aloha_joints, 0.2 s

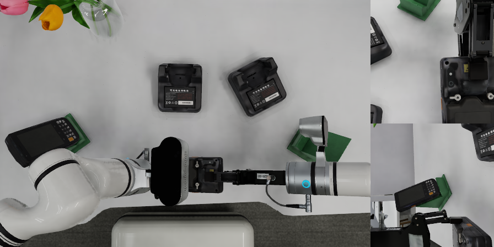R joints 17 113 -78 -46 -96 -89 -207, 267 -65 141, 3 91 -42, -1 -42 -91, 32. L joints -40 -108 122 86 124 74 -138, 274 13 122, -1 -41 -91, -100 3 0, 61. Camera 296 -4 878, 10 -1 -99, -3 -100 0
[-0.698, -1.881, 2.121, 1.492, 2.160, 1.294, -2.404, 1.00, 0.296, 1.973, -1.356, -0.794, -1.679, -1.549, -3.619, 0.53]

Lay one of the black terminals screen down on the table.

[-0.700, -1.878, 2.118, 1.499, 2.157, 1.300, -2.409, 0.34, 0.296, 1.973, -1.357, -0.792, -1.677, -1.550, -3.620, 0.00]
